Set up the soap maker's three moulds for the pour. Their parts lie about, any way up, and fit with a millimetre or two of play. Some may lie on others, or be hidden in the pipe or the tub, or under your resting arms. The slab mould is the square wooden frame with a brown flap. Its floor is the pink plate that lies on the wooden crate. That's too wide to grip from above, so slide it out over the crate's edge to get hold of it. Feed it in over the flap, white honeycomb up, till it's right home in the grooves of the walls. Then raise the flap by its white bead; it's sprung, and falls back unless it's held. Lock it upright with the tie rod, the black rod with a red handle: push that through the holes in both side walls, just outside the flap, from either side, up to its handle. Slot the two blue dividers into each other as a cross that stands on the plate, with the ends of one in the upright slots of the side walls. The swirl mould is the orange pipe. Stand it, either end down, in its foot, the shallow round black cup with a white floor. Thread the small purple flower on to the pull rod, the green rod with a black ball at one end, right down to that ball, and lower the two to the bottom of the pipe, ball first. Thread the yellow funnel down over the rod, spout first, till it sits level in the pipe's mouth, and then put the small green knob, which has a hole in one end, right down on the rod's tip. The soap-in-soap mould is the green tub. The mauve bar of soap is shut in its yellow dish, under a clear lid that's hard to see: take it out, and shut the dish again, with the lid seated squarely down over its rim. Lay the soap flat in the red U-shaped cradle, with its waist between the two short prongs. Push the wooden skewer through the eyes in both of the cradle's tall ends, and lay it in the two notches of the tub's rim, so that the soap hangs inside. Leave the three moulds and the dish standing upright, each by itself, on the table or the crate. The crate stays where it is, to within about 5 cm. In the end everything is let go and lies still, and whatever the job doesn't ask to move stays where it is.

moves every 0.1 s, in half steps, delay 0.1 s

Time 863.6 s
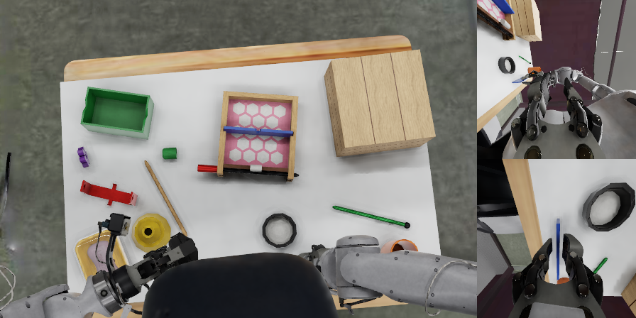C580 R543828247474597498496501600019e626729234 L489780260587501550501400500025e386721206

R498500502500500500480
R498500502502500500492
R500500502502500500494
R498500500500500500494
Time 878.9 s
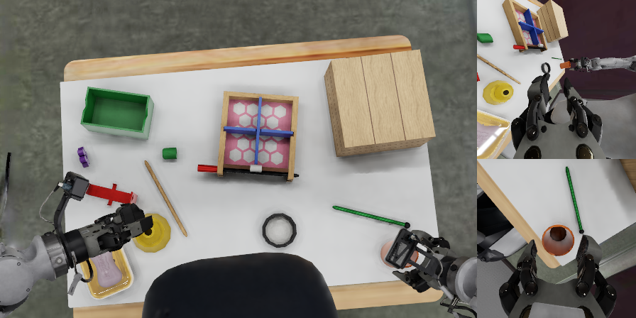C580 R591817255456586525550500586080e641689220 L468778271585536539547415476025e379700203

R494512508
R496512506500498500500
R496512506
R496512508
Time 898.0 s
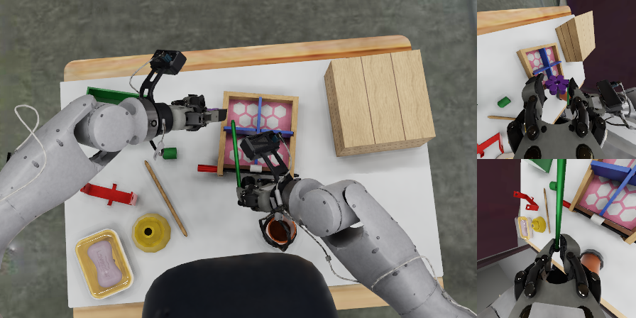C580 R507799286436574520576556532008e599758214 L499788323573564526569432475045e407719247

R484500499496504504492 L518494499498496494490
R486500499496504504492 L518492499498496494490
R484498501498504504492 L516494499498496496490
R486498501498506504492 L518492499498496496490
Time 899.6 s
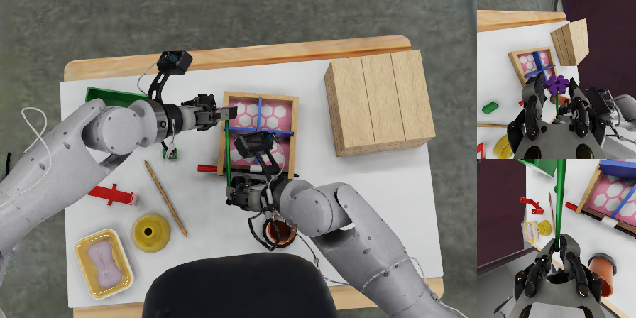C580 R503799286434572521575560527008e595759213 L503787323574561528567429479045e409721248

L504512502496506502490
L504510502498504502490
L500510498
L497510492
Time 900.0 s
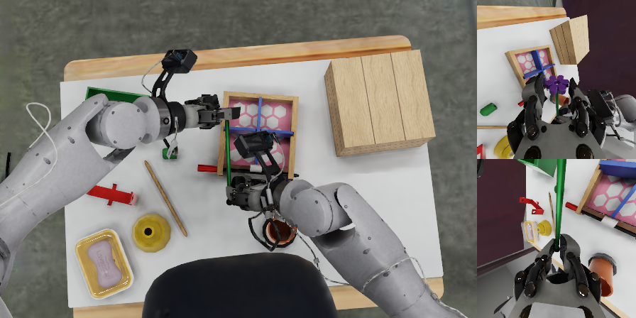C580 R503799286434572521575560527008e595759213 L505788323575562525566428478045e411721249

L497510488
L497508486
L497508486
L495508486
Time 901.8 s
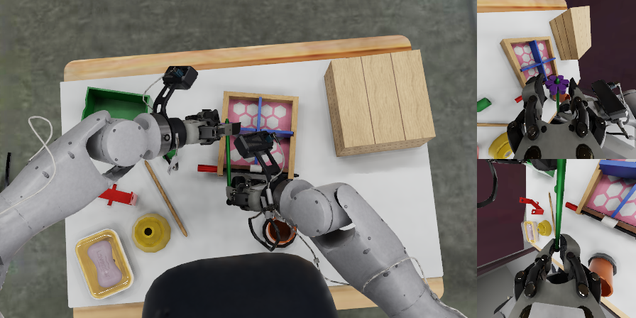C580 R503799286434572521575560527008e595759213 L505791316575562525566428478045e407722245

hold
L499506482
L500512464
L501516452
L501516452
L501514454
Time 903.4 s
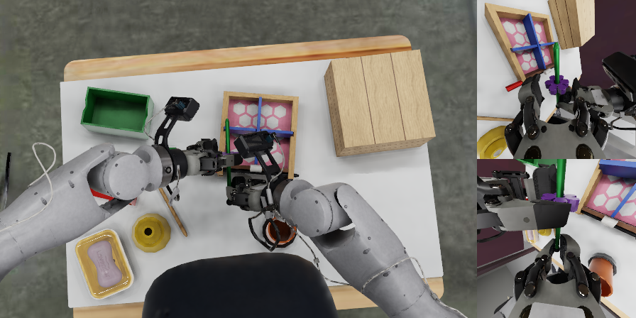C580 R503800286434572521575560527008e595759213 L505796303575562524567429478057e403723240

L503480542
L502484530
L502490526500500500478
L501492522500500500478
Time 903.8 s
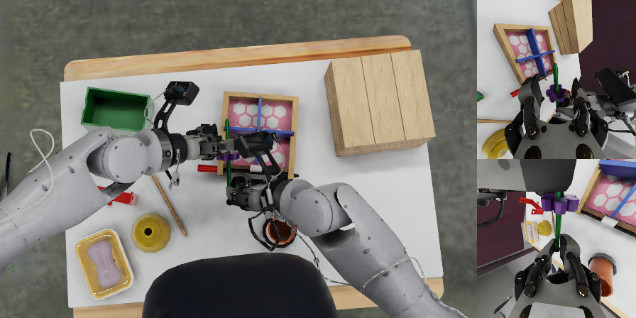C580 R503800286434572521575560527008e595759213 L505793310574562524567429478053e405722243

L501492518500500500487
L501494516
L503494516
L503494514
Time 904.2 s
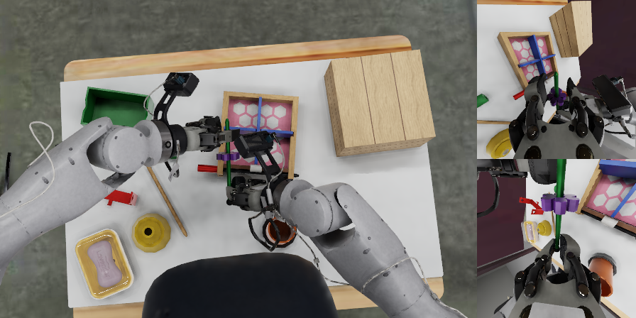C580 R503799286434572521575560527008e595759213 L505792313574563524567429479036e406722245

L501494514
L501494510
L502496506500500498464
L502498502500500498464
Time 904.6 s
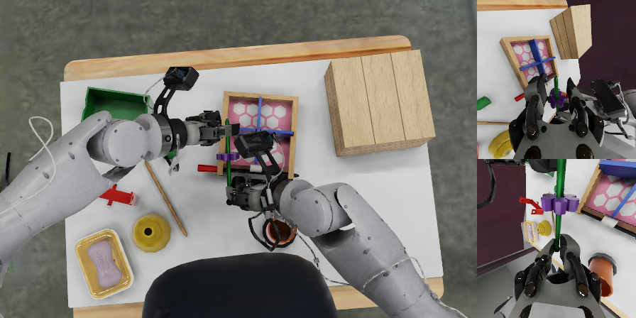C580 R503799286434572521575560527008e595759213 L505791316574562525567429478022e407722246

L500500500500500500479
L504498498500500500494
L504498498500502500494
L504498498500502498494
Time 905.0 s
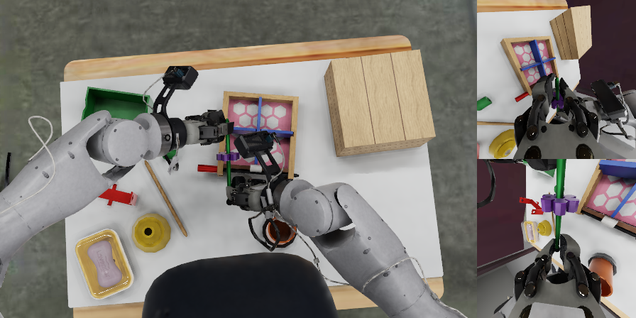C580 R503799286434572521575560527008e595759213 L505791316574563525567429479008e407722246

hold
hold
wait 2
R500500500500500500522
R500500500500500500522
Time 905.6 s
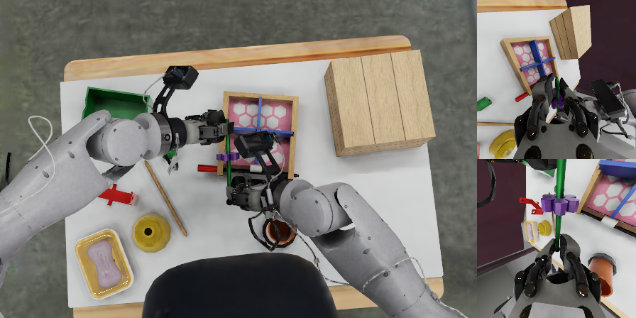C580 R503799286434572521575560527010e596759213 L505791316574562524567429478008e408722246

R518480493500500500517
R537460486 L494504502
R549452487 L494504502
R549454487 L494504502
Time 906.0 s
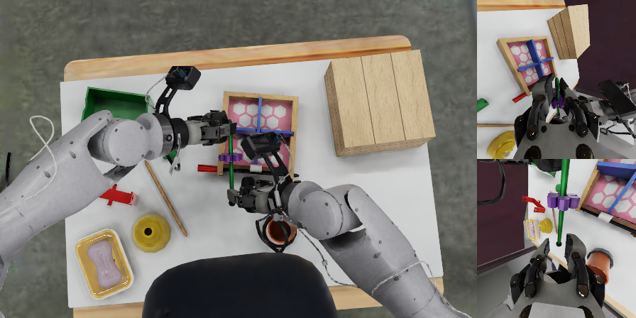C580 R507794284434572521575561527029e599758212 L506790316575561524566428478008e408722246

R531474492 L494502502
R512492497 L496502502
R504500498
hold
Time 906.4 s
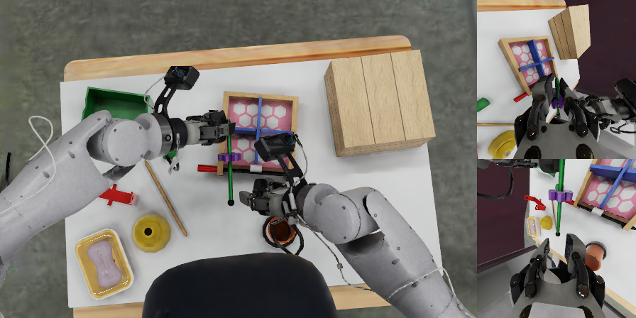C580 R511789283434572521575560527029e603756210 L505790316575562524566428478008e407722246

hold
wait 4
R508502499500500500521 L511478483512502501494
R516502497500500500521 L520456465526502500494
R516502499500500500513 L522456463522504497494
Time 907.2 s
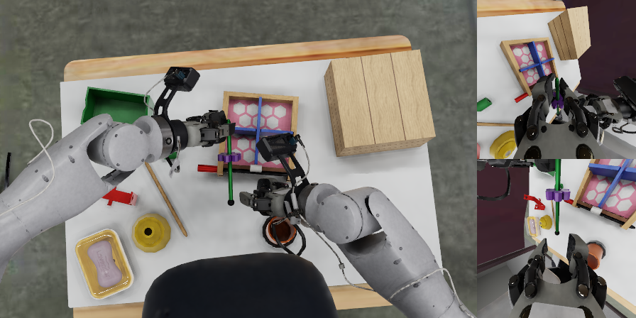C580 R513789282434572521575560527043e604756210 L506788315574561528567431473008e406721245

R516500501502500500524 L520460461520504497494
R518500501502500500522 L522450461528504498494
R516502501500500500512 L520460463522504497494
R534502500 L520460463520504497494
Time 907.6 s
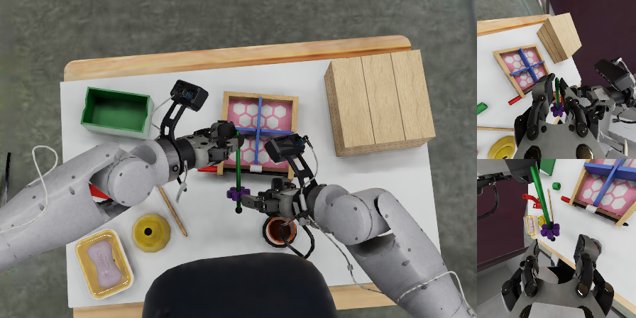C580 R516789282434572521575560527071e607754208 L511777307576553537565436458008e400720240

R556502498 L522452461526504498494
R552504499 L522458463522504497494
R554506499 L520466461522504497494
R564502498 L523462457528504498494
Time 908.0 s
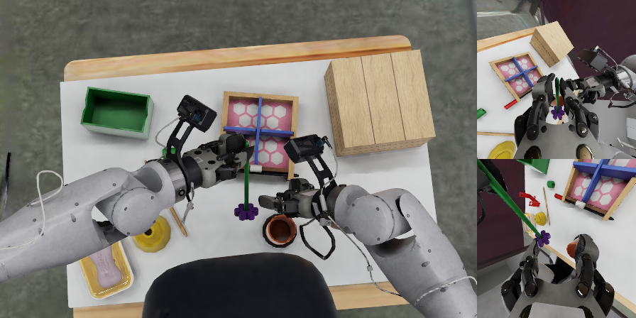C580 R526790282433572520574561528071e612750204 L514769301577545545564445446008e397719237

R554504499 L520472463520504499494
R554506499 L520482463520504497494
R564504496 L520482461528504498494
R554506499 L518492463518504499494
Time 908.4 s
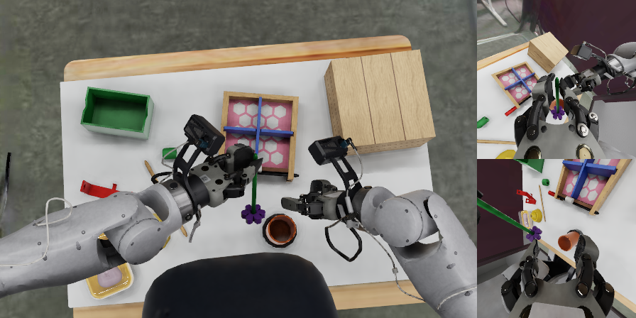C580 R536790281433572521574561528071e617746200 L518764295578537550562455436008e396720235

R554506499e511486477 L520496465520504497494
R564504498e512482473 L525494459528504498494
R554506499 L523500459518504497494
R554508497 L522504461520506497494
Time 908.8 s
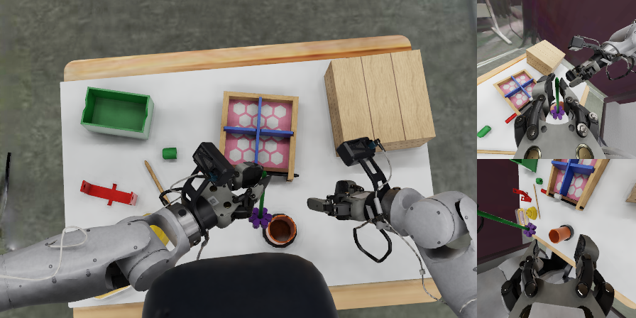C580 R548790281434572521575561528071e620742196 L522763288580527554560466428008e397722234

R564504496 L525508457530504498494e518520505
R552506497 L520512465518504497494
R532506498500502498524 L522516461518506499494
R520504497500500500524 L522514463528504498494
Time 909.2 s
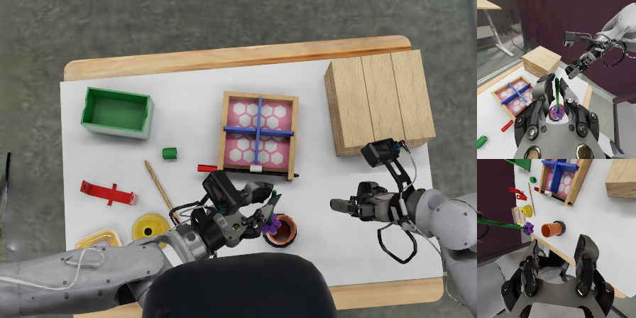C580 R558791280434572521575560528080e623739193 L526764281582515556558481421008e400726234

R516504499500500500515 L520516463518504497494
R514502501500500500524 L516514471514502499494
R514502499500500500522 L516508475518502499494
R514502499500500498513 L516512471516504499494
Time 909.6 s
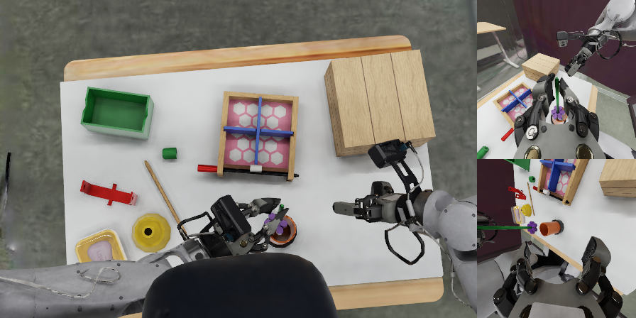C580 R560791280434572521575560528109e623738192 L529767275583507556556491418008e403730234

R512502499 L513510477512502499494
R508502501 L509506485508502499494
R504502500 L507506490
L504510494504500498494
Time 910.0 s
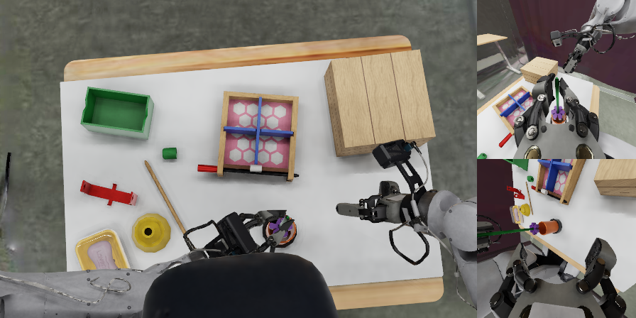C580 R562791280434572521575560528116e624737192 L531769271584503555555498416008e406733234

L506510492
L504512492504502500494
L504510492
L504508494504500498494
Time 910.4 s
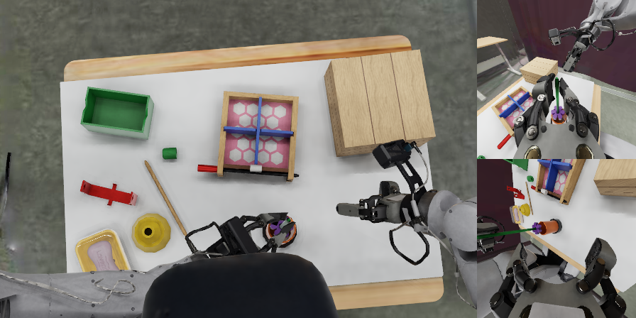C580 R562791280434572521575560528116e624737192 L532771270584501554554500416008e407734234

L502502494
hold
hold
hold
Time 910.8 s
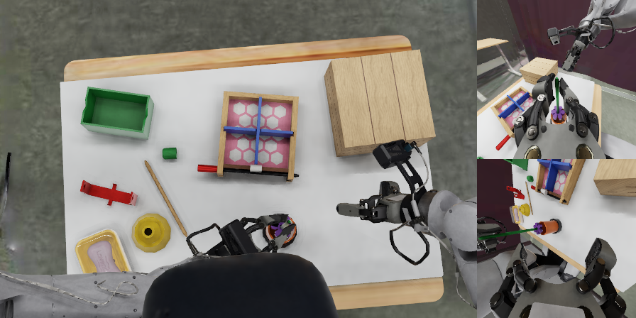C580 R562791280434572521575560528116e624737192 L532772270584500555555501416008e408735233

hold
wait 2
L500502498500514500494
L498506496500528500494
L492510507502520502494
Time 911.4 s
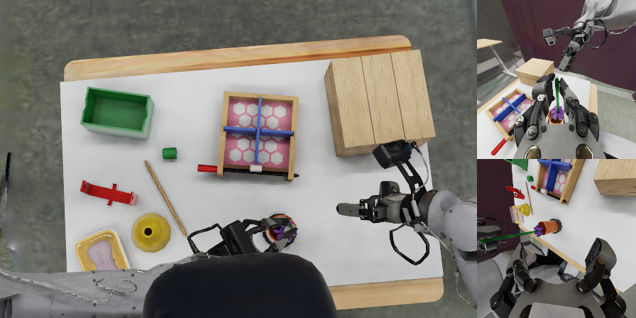C580 R562791280434572521575560528116e624737192 L533772268589499545545500411008e407734235

L493512510502510502494
L500514500
L502514500
L504514498
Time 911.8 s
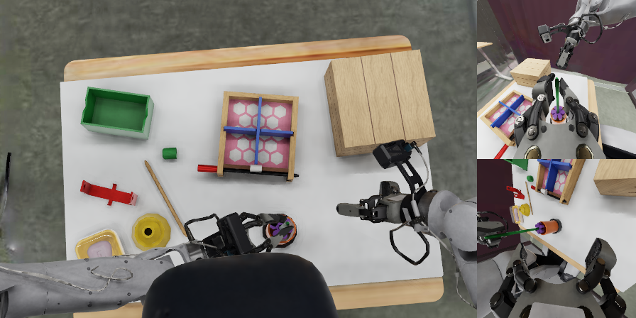C580 R562791280434572521575560528116e624737192 L532774269591500541541501409008e407732236

L502514498
L502516498
L502516498
L500516498
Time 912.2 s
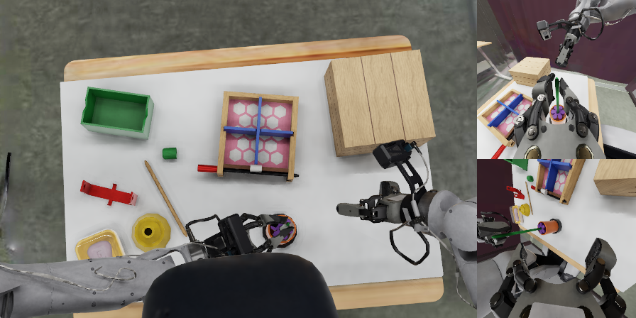C580 R562791280434572521575560528116e624737192 L532778269591500541541501409008e408733236

L500516498
L502516500
L502514500
L502510500
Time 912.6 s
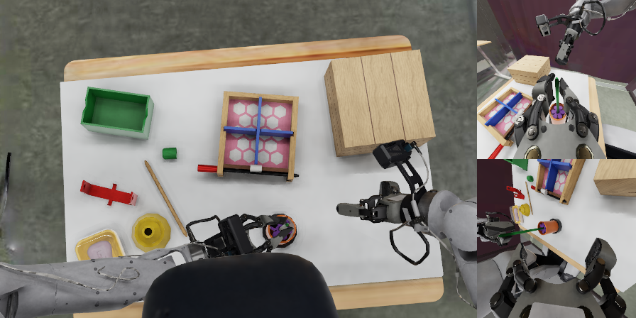C580 R562791280434572521575560528116e624737192 L532781269591500541541501409008e410734236

L502506498
hold
hold
hold
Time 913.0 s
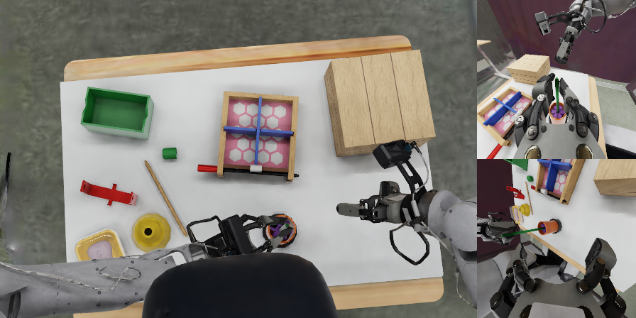C580 R562791280434572521575560528116e624737192 L533782269591500541541501409008e410735236

hold
L502516500
L504534502500500502494
L504542502
L504536500498500504494
L504528500
